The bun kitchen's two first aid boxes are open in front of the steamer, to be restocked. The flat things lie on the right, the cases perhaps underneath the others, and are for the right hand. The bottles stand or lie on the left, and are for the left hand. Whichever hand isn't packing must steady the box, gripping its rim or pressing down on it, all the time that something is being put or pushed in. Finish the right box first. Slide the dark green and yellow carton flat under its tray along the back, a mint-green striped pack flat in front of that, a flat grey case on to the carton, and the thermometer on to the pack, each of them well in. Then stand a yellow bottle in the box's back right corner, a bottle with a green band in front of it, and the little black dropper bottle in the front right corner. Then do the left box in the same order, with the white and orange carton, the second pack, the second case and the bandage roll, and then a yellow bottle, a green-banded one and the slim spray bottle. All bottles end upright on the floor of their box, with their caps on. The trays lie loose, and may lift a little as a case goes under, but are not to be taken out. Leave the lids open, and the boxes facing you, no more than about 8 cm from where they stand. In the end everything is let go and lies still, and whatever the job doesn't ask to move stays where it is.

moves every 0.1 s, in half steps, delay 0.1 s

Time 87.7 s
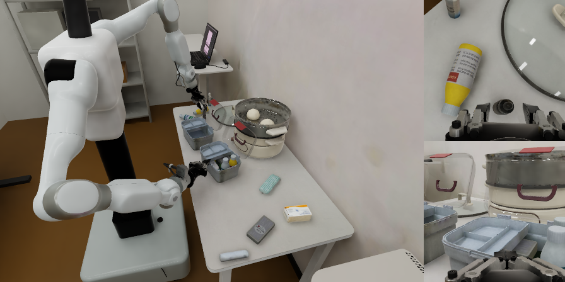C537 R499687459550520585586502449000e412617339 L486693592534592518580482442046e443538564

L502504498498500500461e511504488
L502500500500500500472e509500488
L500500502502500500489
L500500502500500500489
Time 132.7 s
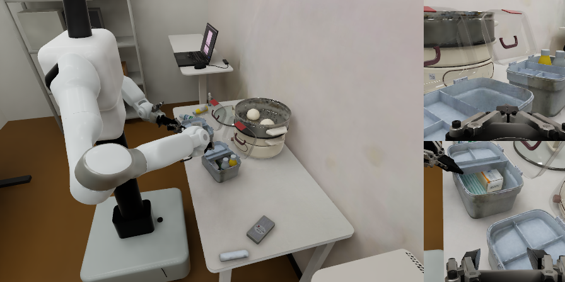C537 R492677462506568573599489502064e439593337 L470685517590520461460501408000e345612581

R547526347509532498510
R551530345508532500507
R551534347508532502509
R554536350508532500506
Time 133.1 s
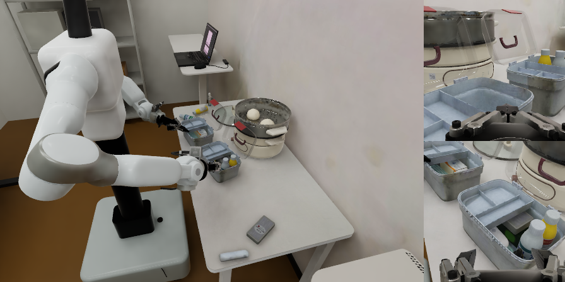C537 R499679439520561577598489483074e428580329 L470685517590520461460501408000e345612582

R555538357508530500500
R556542359508530502500 Le492504492
R558540361510528500500 Le490504492
R557540363510528500500
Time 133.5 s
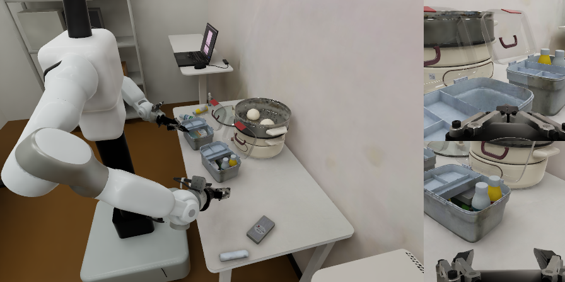C537 R512684409539552576591492459079e425576327 L470685517590520461460501408000e344612581

R557544367510528502500e495544505
R558542372510528500500e494558509
R554542377512528501500
R548544386510526502500
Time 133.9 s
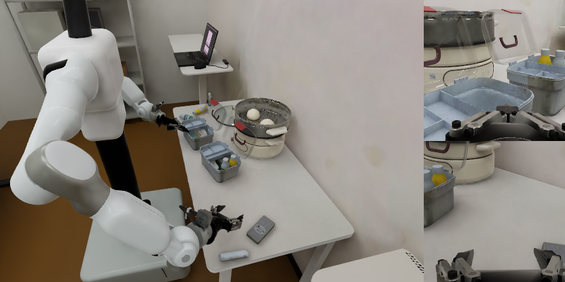C537 R524690384553545572581497442079e425584328 L470685517590520461460501408000e343612581

R546532406508522500500
R538524422506518499500
R528518447504512499500
R521512462504508499500e493540513
